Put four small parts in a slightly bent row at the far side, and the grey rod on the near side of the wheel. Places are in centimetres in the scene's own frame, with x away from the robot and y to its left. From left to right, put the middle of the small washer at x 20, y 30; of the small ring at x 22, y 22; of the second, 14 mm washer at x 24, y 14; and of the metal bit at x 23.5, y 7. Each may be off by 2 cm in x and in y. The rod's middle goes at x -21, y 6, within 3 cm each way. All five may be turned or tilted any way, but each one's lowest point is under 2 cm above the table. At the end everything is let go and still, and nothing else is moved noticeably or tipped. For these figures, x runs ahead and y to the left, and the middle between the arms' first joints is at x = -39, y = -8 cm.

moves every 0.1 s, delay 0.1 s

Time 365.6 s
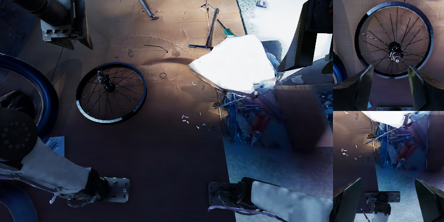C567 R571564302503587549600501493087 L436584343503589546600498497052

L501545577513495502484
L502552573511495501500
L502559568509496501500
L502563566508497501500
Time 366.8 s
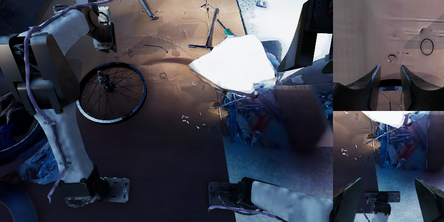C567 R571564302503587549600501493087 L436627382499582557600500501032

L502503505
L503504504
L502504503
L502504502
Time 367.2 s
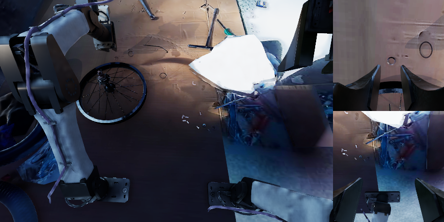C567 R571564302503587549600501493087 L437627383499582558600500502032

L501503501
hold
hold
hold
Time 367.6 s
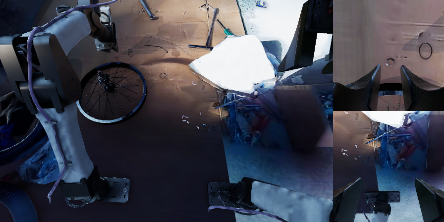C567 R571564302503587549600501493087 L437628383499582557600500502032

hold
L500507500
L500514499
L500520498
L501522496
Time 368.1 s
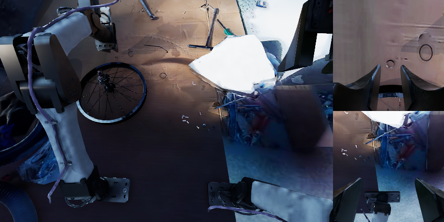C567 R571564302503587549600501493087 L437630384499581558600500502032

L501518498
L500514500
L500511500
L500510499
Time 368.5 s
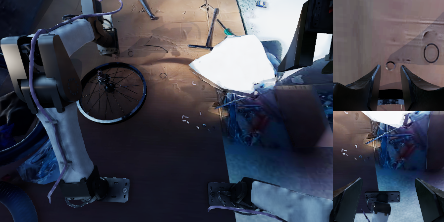C567 R571564302503587549600501493087 L437634383499582558600500502032

L501511498
L501512496
L501513494
L501511494
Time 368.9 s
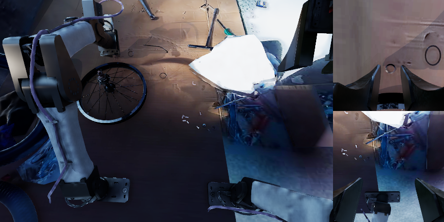C567 R571564302503587549600501493087 L437636383499581558600500502032

L501506496
L501505495
L501505495
L501505494
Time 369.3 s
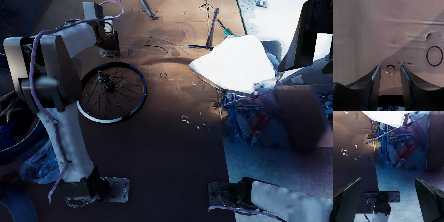C567 R571564302503587549600501493087 L437637383499581559600500502032

L501505494
L501505494
L501505493497500500500
L501505493497500500500
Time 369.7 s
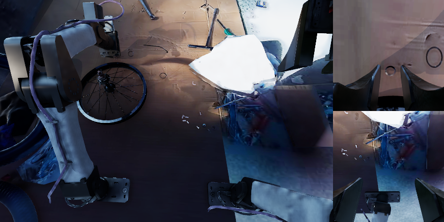C567 R571564302503587549600501493087 L437637384499580560600500502032

L500505493497500500500
L501505493497500500500
L501505493496500500500
L501505493496500500500
L500498496497500500500
L500490500497500500500
L500487500497500500500
L500484501
L500484501
L499485500
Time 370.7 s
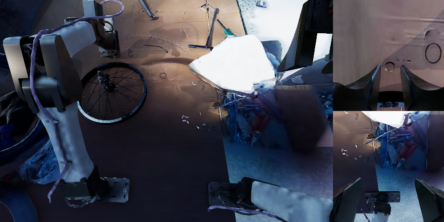C567 R571564302503587549600501493087 L437636382499582557600500502032

L499485502
L499484503
L499484504
L499484504
L499484504
L499484504
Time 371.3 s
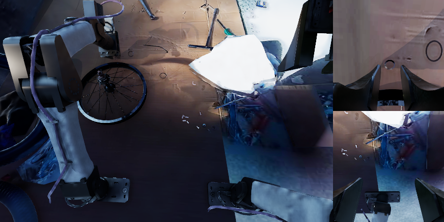C567 R571564302503587549600501493087 L437637381499583556600500502032

L499484504
L499484505503500500500
L499484506503500500500
L499484506503500500500
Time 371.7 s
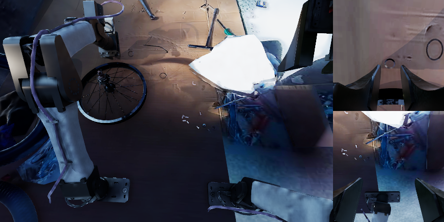C567 R571564302503587549600501493087 L437637381499584555600500502032

L499486505503500500500
L499491502
L499494501
L499496501
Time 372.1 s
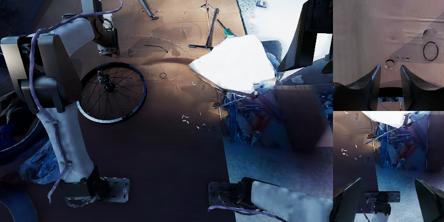C567 R571564302503587549600501493087 L437634382499582557600500502032

L499498501
hold
L499503501
L500507501
L500507501
L500510501
L500513501
L500513501
L500515501
L499517501
L500519499
L500521498
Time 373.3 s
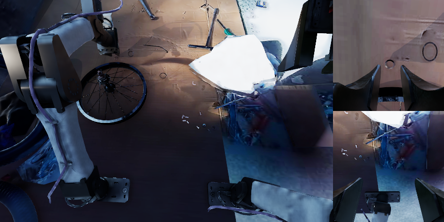C567 R571564302503587549600501493087 L437634382499582557600500502032

L500519498
L500514500
L500512502
L500511502
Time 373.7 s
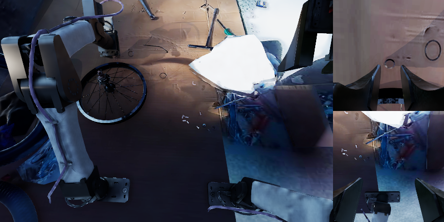C567 R571564302503587549600501493087 L437636382499583556600500502032

L499511501
L500512500
L500511500
L500507501
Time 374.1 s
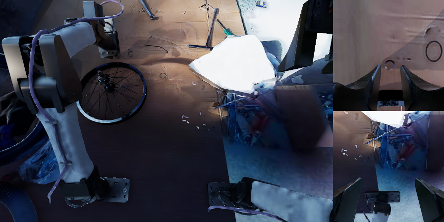C567 R571564302503587549600501493087 L437637381499582557600500502032

L500505502
L500505500
L500506499
L500506498
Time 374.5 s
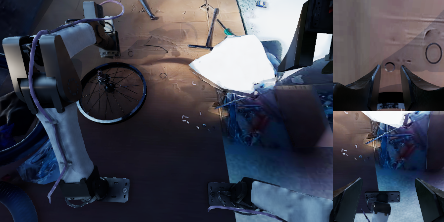C567 R571564302503587549600501493087 L437637382499581558600500502032

L500506498
L500506498
L500506498
L501506498
L501506498
L500506498
L500506498499500500468
L500505498499500500468
L500505499499500500484
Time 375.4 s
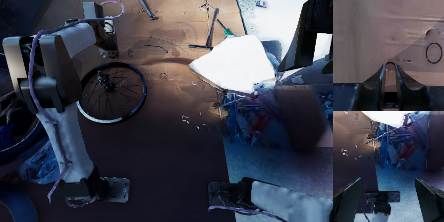C567 R571564302503587549600501493087 L437637382499581558600500502016

L500504499499500500485
L500504499499500500485
L500496500
L500488501
L500477501
L500465501
L500467501
L500474500
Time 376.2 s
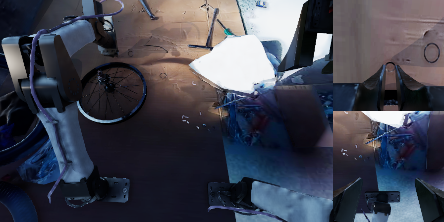C567 R571564302503587549600501493087 L437633383499582558600500502016

L500483497
L500485496
L500484499
L500483500
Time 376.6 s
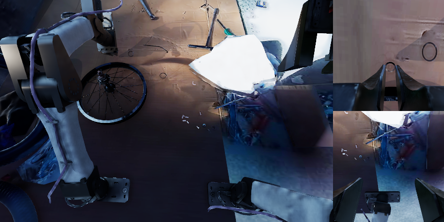C567 R571564302503587549600501493087 L437633382499583556600500502016

L500483501
L500486501
L500489500
L500490500
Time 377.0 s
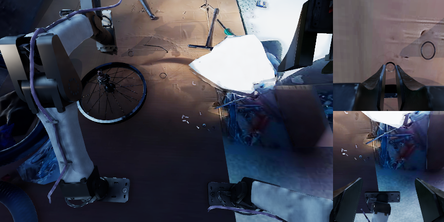C567 R571564302503587549600501493087 L437631382499583556600500502016

L500490501
L500490502
L500490502
L500490502
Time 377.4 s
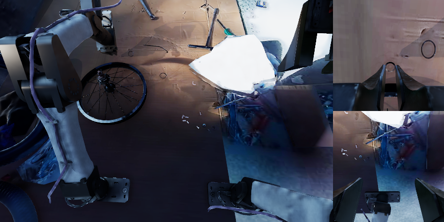C567 R571564302503587549600501493087 L437631382499583555600500502016

L500493502
L500497501
hold
hold
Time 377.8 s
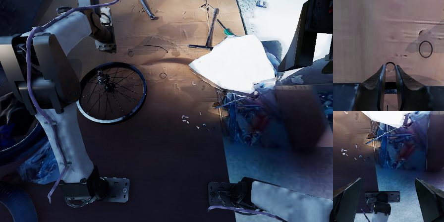C567 R571564302503587549600501493087 L437629382499582557600500502016

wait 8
L493497502501499500490
L486493504502498500490
L469486509505494501490
L452480513508490501490
L440487515510488501490
L439496516510487502490
L454506515508491501490
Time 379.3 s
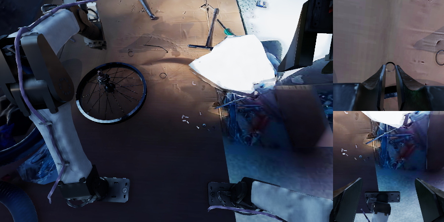C567 R571564302503587549600501493087 L424625385493579561599500511016

L470514515506494501490
L482524513504497501490
L488532511
L493538508
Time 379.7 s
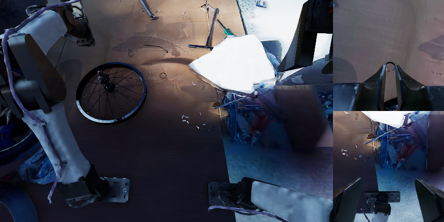C567 R571564302503587549600501493087 L414622388488573567598500518016

L496544504
L497545501496500499490
L497544500496500499490
L497541500496500499490
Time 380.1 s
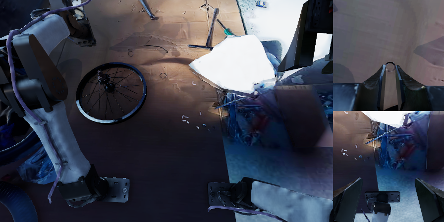C567 R571564302503587549600501493087 L413625390488572568598500518016

L497538499496500499490
L497537498496499500490
L496536498496499500490
L497535497496499500515
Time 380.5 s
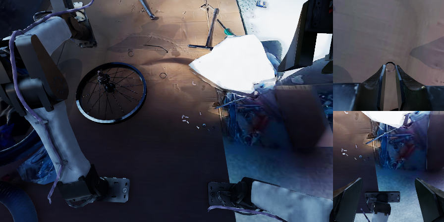C567 R571564302503587549600501493087 L413627390488572568598500518016

L497533498496500499515
L498533498496500499513
L497533498496500499500
L497533497496500499500
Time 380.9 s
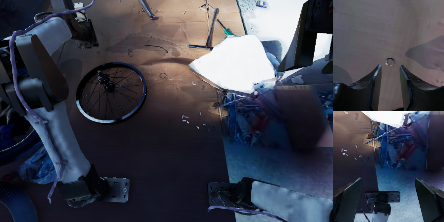C567 R571564302503587549600501493087 L413627390487572568598500518029

L497530496496499499500
L498520496497499500500
L498506500
L499496503
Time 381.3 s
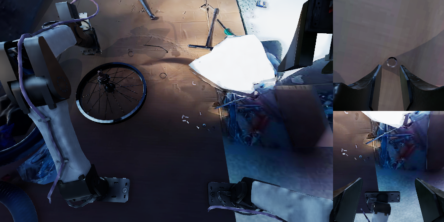C567 R571564302503587549600501493087 L413637389488575565598500518029

L500494503
L500495501
L500496501
L500496500
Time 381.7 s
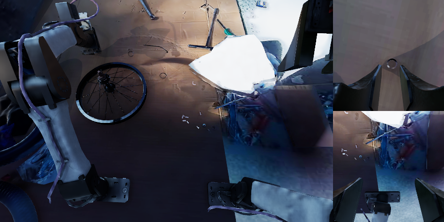C567 R571564302503587549600501493087 L413636389488575566598500518029

L500496500
L500497500
L500496501
L500497500
L500497500
L500497500
L500497500
L500497500
L500491500
L500485500
L500478500
L500470500
L508459500500502500500
L516451499499503500500
L542453497498509499505
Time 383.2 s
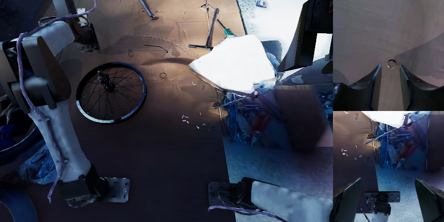C567 R571564302503587549600501493087 L412630391488574566598500518029

L564457495497515499505
L588474494495521499509
L599488495495524500507
L589502493495519500500
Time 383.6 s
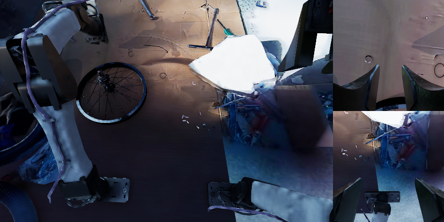C567 R571564302503587549600501493087 L430623391495575566600501506038

L576509493496514499500
L547516493497507499500
L526523493497503499500
L509521494497500499500
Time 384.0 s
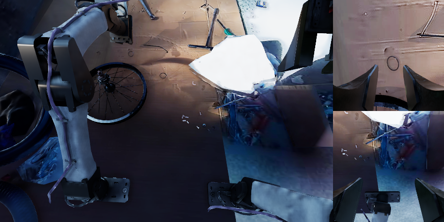C567 R571564302503587549600501493087 L454625390506577564599502489040

L501513498
L501506502
L501506501
L501507500
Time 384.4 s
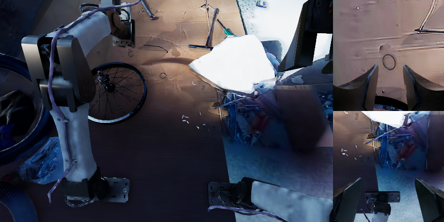C567 R571564302503587549600501493087 L455627389506577563599501489040

L501507500
L501507499
L501507499
L500507498
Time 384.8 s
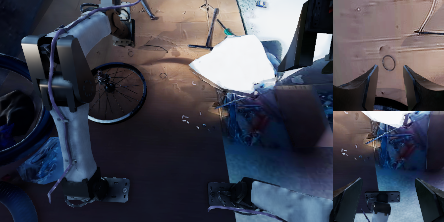C567 R571564302503587549600501493087 L456627390506577564599501490040

L500506499
L500506499
L500506499
L500505499
L500504499
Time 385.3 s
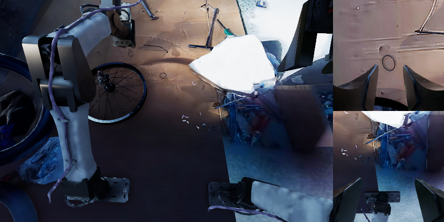C567 R571564302503587549600501493087 L456628389506577563600500490040

L500502499
hold
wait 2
L499507500
L498513500
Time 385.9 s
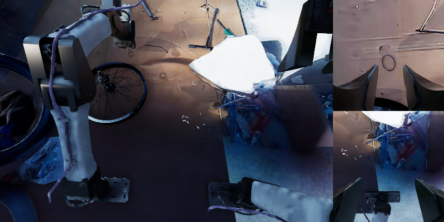C567 R571564302503587549600501493087 L456629389506578563600500490040

L497516500
L498512501
L498509503
L498505504
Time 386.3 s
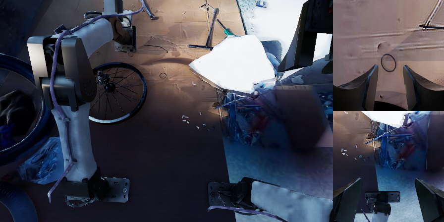C567 R571564302503587549600501493087 L455635388506579561600500490040

L498504504
L498505503
L498505503
L498506501
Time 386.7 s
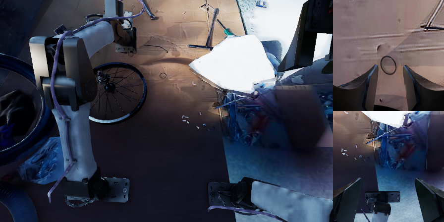C567 R571564302503587549600501493087 L455636388506578562600500490040

L498506500
L497504500
L497502499
L497502497
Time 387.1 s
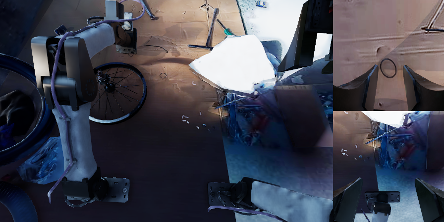C567 R571564302503587549600501493087 L456637389506577564600500490040

L497502496
L497503496
L497502496
L497503495
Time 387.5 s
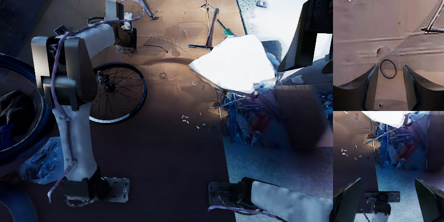C567 R571564302503587549600501493087 L456637390506577564600500490040

L497503495
L498503495
L498503495
L498503495
L498503495
L498503495
L498502495498500500460
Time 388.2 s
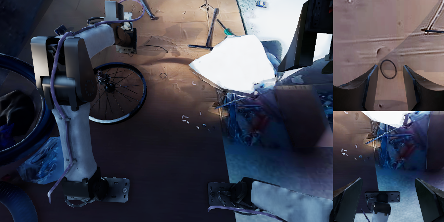C567 R571564302503587549600501493087 L456637390506576564599500490041

L498503495498500500460
L498502496498500500475
L499502497498500500475
L499502497498500500475
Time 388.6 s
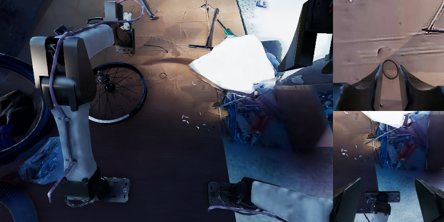C567 R571564302503587549600501493087 L455637390507576565600500490026

L500494498
L500486500
L500474500
L501463502
L504464508504501500490
L506465515508501500490
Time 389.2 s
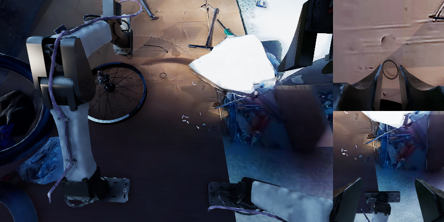C567 R571564302503587549600501493087 L453637385505582557600500491026

L507467518510501499490
L507466521511502499490
L507465523512502499490
L507464524513501499490
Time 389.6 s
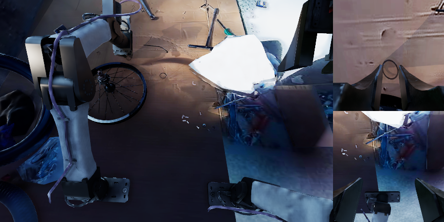C567 R571564302503587549600501493087 L453637383505584554600500491026

L507469521512501499490
L506477516509501500490
L505480513508501500490
L504482511507501500490
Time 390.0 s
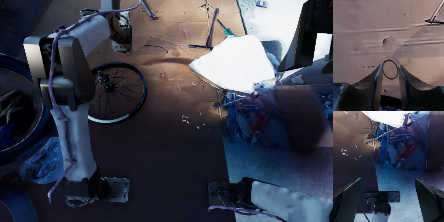C567 R571564302503587549600501493087 L453632387505580559600500491026

L502487507505500500490
L502491503
L502495501
hold
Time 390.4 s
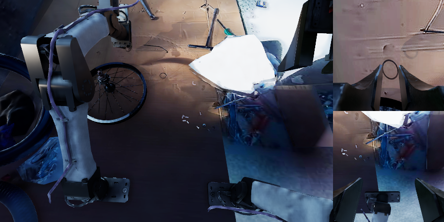C567 R571564302503587549600501493087 L453628389506578563600500491026

L502502499
L501504498
L501503498
L500503498
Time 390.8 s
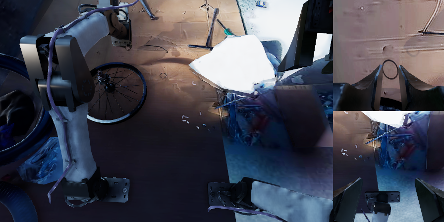C567 R571564302503587549600501493087 L454628390506577564600500491026

L499504498
L499503498
L499504498
L499503498
L500503498
L491498500499499500490
L483492501500497499490
L462489505501493499490
L445485508503489499490
L440494508503488500490
L446507506502489500490
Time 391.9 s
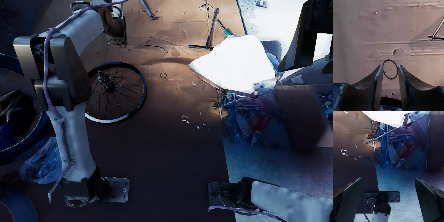C567 R571564302503587549600501493087 L442625392501575566600501499026

L467517505501493500490
L481524505501497499490
L492530504
L494536501
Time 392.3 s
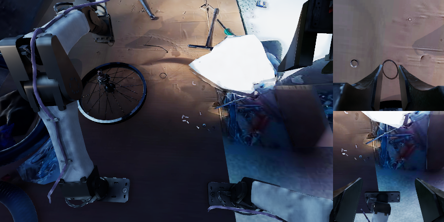C567 R571564302503587549600501493087 L433624393496573568600501505026

L497535501
L498537501
L498536500497500499490
L498535500497500499490
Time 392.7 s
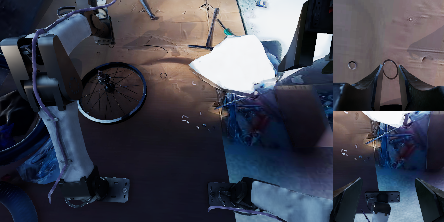C567 R571564302503587549600501493087 L433627394496572569600501505026

L498535499496500498490
L498534498495500498490
L498534498495500498515
L499534497495500498515
